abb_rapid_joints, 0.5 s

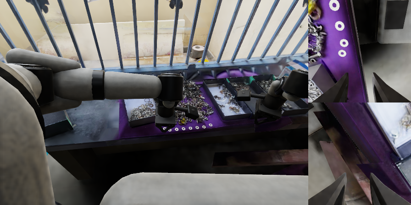R joints -20 80 -27 -128 -3 56 -66, 434 -343 74, 1 0 -100, 89 -46 1, 32. L joints -60 30 -79 -116 6 74 -49, 397 26 67, 0 0 -100, -100 3 0, 32. Torso joints 560. Base. Camera 62 61 549, 69 1 -72, 2 -100 1
T_ROB_R: MoveAbsJ [-20.0,79.7,-26.8,-127.6,-2.7,56.3,-66.3], vmax, fine, tool0;
T_ROB_R: g_MoveTo 31.7;
T_ROB_L: MoveAbsJ [-59.7,30.2,-78.9,-116.2,5.6,74.2,-49.5], vmax, fine, tool0;
T_ROB_L: g_MoveTo 32.3;
Set_torso [560.0];
Set_base [0.0,0.0,0.0];

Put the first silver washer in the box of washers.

T_ROB_L: g_MoveTo 31.5;
Set_base [24.8,-1.6,-0.6];
